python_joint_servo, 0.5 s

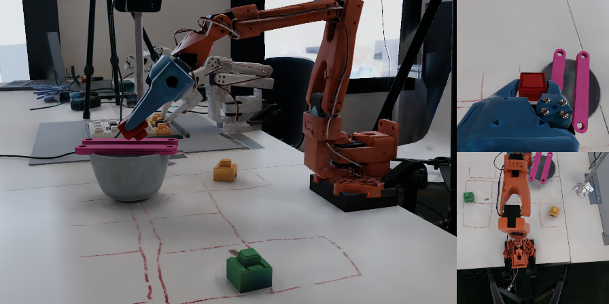R joints 4 -11 21 38 -91, 274 -35 119, 68 -9 -73, -14 -99 -1, 30. Camera 348 574 233, -30 -92 -25, -95 31 0
arm.servo_j([0.074, -0.195, 0.364, 0.661, -1.594])
arm.gripper.move(0.030)

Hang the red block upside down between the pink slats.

arm.servo_j([0.285, 0.053, 0.680, -0.464, -1.603])
arm.gripper.move(0.000)
